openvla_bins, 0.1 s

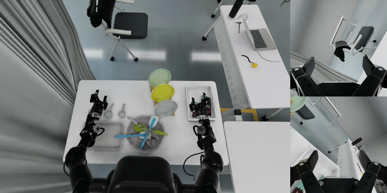R 368 -8 1169, 1 -87 49, 65 -36 -67, 87. L -306 -26 1197, 13 -89 44, 42 45 79, 87. Camera 1268, -1 -41 -91

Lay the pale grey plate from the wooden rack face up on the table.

119 132 125 118 129 123 139 126 137 125 111 113 134 140
